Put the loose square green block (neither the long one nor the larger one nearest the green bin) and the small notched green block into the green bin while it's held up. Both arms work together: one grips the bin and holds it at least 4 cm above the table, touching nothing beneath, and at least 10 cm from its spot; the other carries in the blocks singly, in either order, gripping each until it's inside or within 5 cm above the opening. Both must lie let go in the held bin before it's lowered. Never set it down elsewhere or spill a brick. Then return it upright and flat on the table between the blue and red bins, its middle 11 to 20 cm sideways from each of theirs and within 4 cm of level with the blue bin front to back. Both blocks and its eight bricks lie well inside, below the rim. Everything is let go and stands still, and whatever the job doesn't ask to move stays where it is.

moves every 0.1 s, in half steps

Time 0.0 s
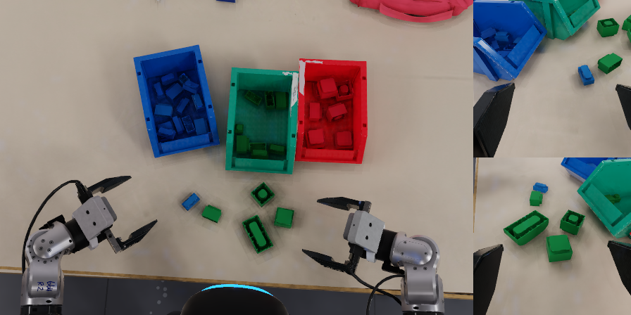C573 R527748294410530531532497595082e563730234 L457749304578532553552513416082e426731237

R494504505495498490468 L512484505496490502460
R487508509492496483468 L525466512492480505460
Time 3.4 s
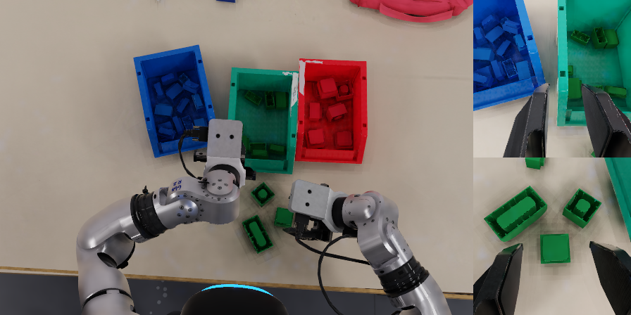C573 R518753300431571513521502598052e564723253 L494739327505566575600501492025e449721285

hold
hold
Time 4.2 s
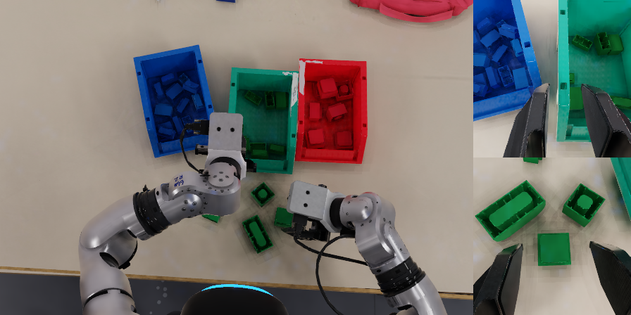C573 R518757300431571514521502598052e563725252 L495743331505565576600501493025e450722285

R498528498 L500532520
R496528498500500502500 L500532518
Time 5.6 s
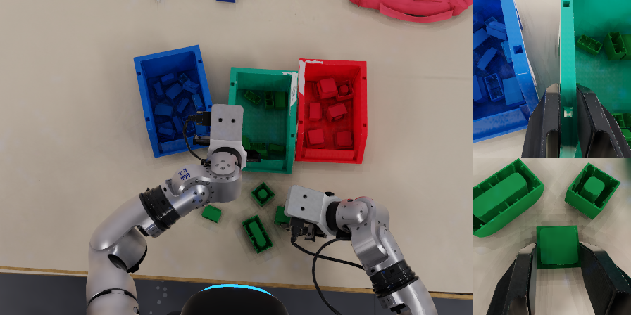C573 R517764301431571514522502598031e561727251 L495751337505565576600501493011e453724284

R498504496498498500471 L502502498500502500490
R498504496498500500471 L500502498500500500490
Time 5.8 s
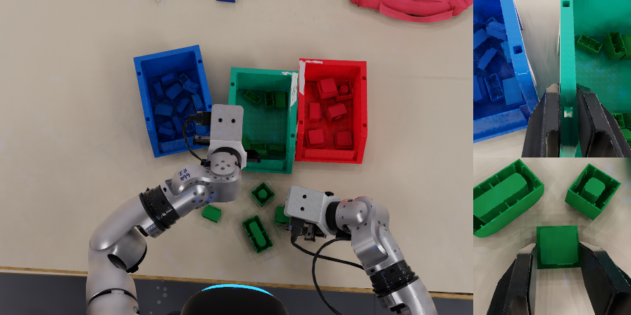C573 R517764301430570514521501598031e561727251 L495751337505565576600501493011e453724284

R498504496498500500471 L500502498500500500490
R498502496
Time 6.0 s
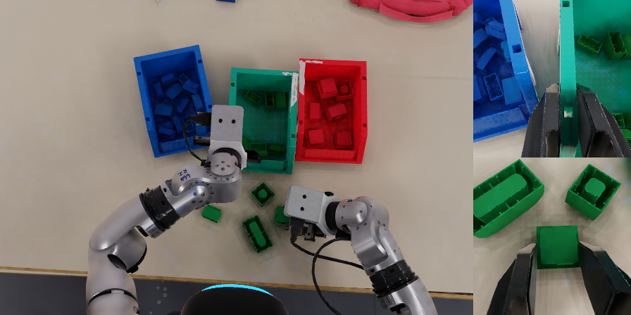C573 R517764301430570514521501598031e561727251 L495751337505565576600501493011e453724284

R500502496
R500502496
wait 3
L496472500
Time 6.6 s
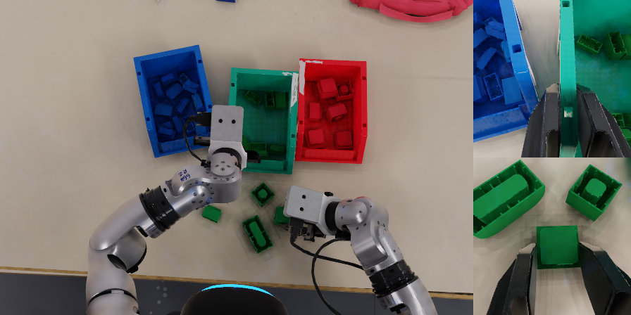C573 R517764301430570514521501598031e561727251 L495750337505565576600501493011e452724284

L492444501
L492420503
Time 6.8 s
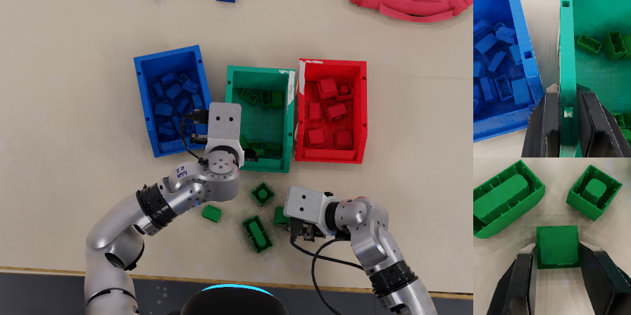C573 R517764301430570514521501598031e561727251 L493746337503565576600502493011e452722285

L495408507
L496432504
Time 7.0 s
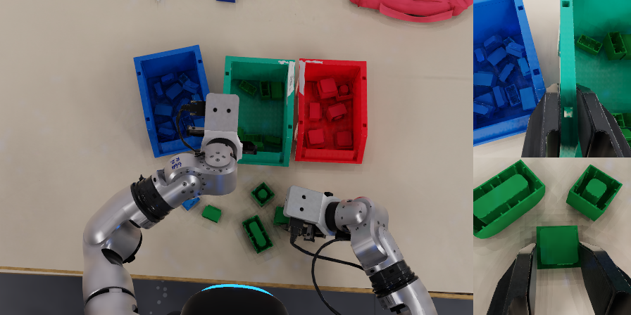C573 R517764301430570514521501598031e561727251 L493739338504565576600502493011e451719287

R504474500 L493430513498502500490e511474515
R508444499 L488420521500502504490e518464518
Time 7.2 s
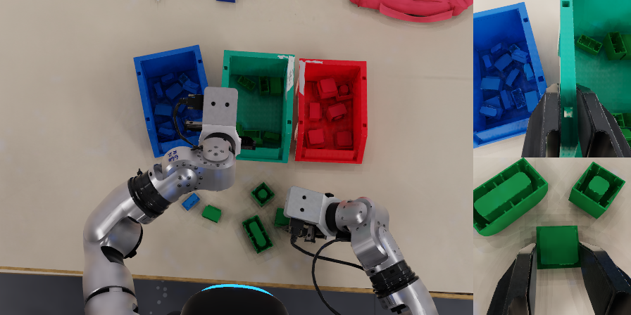C573 R517764300431571513521503598031e562727251 L492736338503565576600503493011e451717288

R503416508502504504490 L468418527501512506490
R490396521509506509490 L452432524501522508490
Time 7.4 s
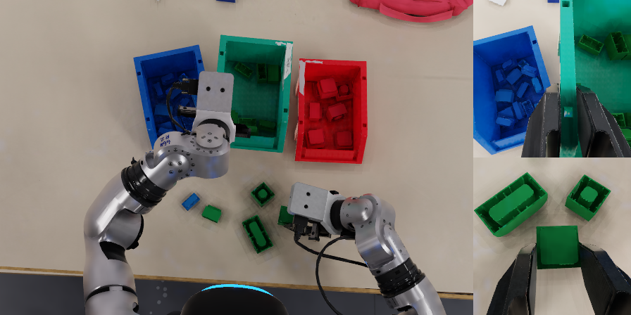C573 R518756300431571513523504597031e563724252 L488726342504564577599506490011e451712289

R478400528509508513490 L451460510499528506490
R475406532507510515490 L464478499498532502490
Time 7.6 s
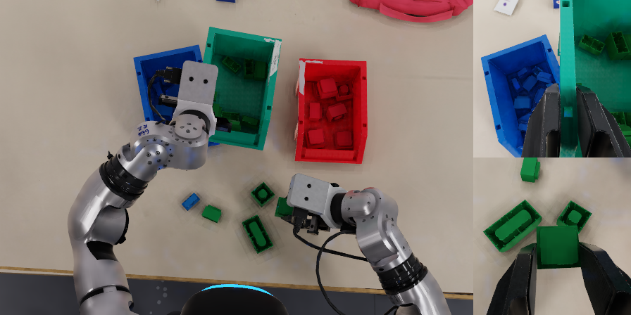C573 R516748302429569516525503597031e563723255 L483724343508565576598509482011e446709289

R477422530507510515490 L475488494500530500490e473498490
R475426532507510515490 L475494492502530502490e475504488
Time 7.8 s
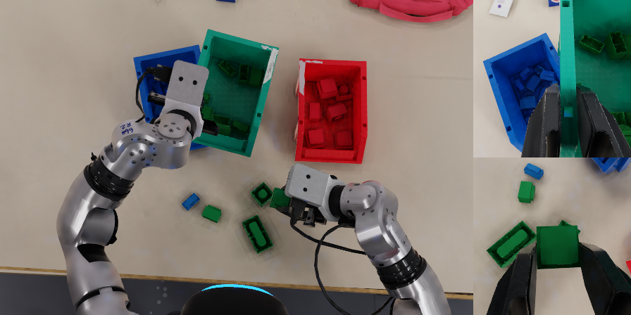C573 R514742304427566519528503596031e562722258 L480724342515566574596509473011e443709288

R471424535507512515490 L469494495502528502490
R471424537507512513490 L463492495504526504490
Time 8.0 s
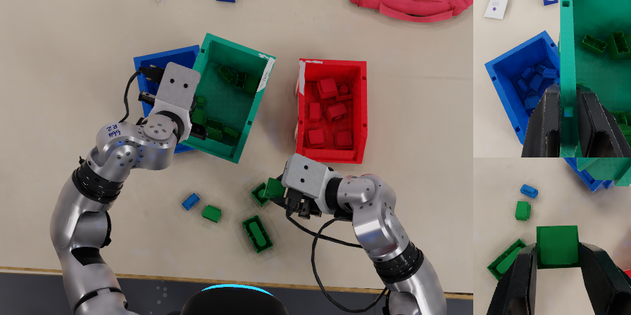C573 R511736307425562522531503595031e561721261 L477724341520566573593510465011e440709287

R469428537507514511490 L467498493502526502490
R465428539507514511490 L469502493502528502490
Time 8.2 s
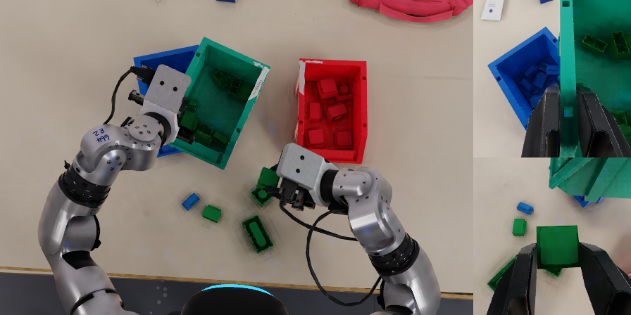C573 R508731310424560526534503594031e559719265 L474725340526566571590511457011e437708285

R465432539507514511490 L469500495504526500490
R464438541507516511490 L473500494504522502490
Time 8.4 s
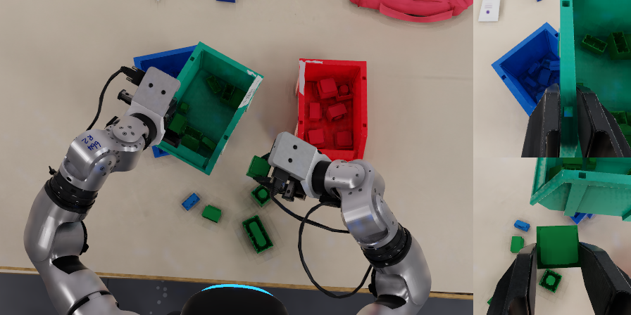C573 R505726313423557529537503593031e555718270 L470726339530566569586512451011e433707283

R458440546507518509490 L479502494504522500490
R467454537505514508490 L488498497504516498490
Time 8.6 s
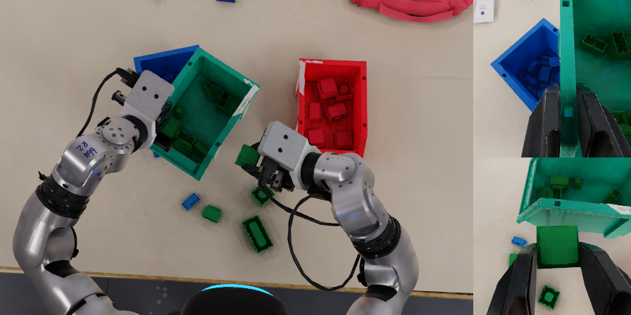C573 R500721316423554533541503591031e551717273 L468727339534566567583513446011e430706281

R467462539504516504490 L492494501504508498490
R462464544504518504490 L502490504
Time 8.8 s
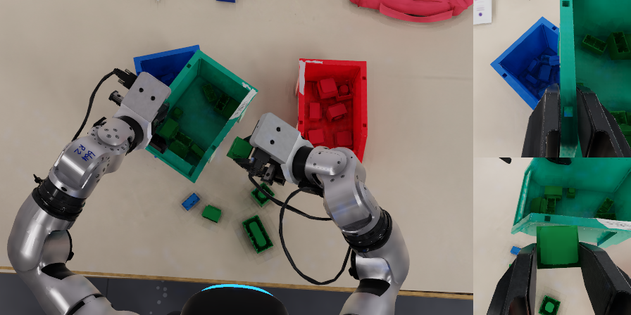C573 R497719319423553535544504590031e547716276 L468727338536566566581513443011e429705280

R448464551506518501490 L500490504
R449476555504520500490 L498490504
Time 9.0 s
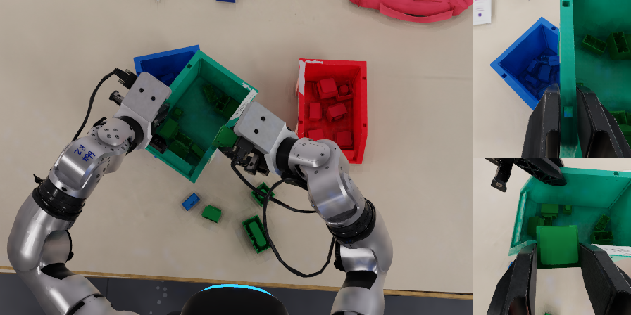C573 R492717322424552539548504588031e542714280 L468727338536566566581513443011e429705280

R449494555502520496490 L498490504
R453506554501518492490 L498490504
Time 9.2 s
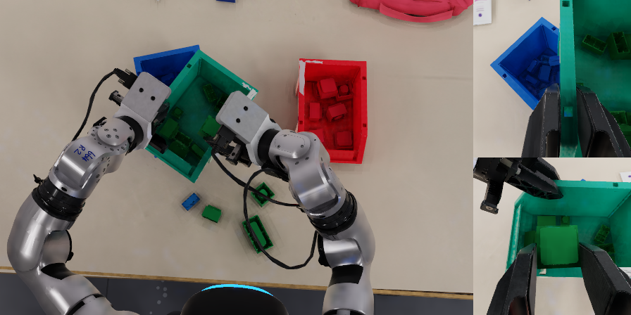C573 R486717326427554542552505585031e536713282 L468727338536566566581513443011e429705280

R472504541503512494490 L498490504
R481510534503508492490 L498494502
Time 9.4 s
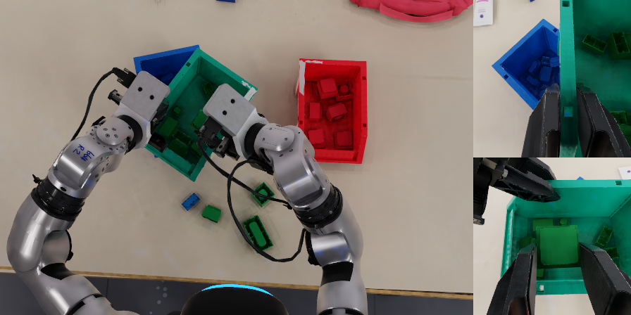C573 R484720329429556543555505583031e532713283 L467726339536565567582513444011e429705280

R485514530503504492490 L500496502
R480516526501502492490e487482507
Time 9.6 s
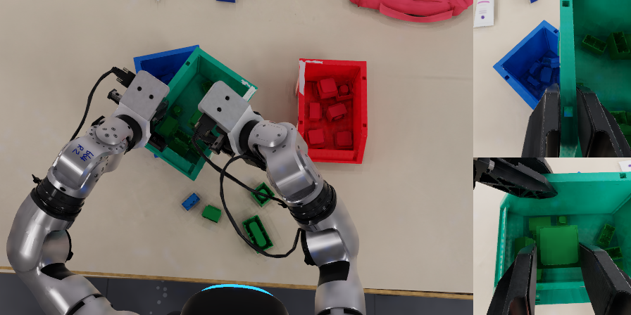C573 R483723331432559544556504582031e531712283 L467726339536565567582513444011e429705280

R484508524503502494490
R481504514504498496490
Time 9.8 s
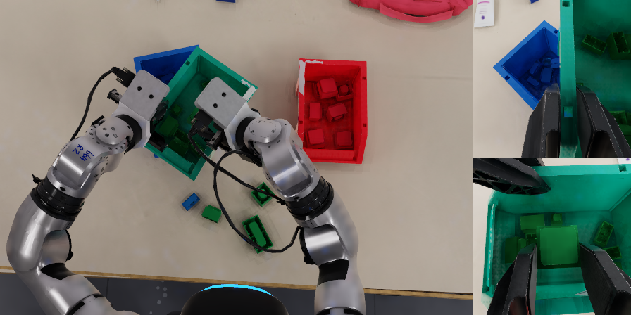C573 R482725333434561544557504582031e530712283 L467726339536565567582513444011e429705280

R483500514504498496490
R485498511504498496490
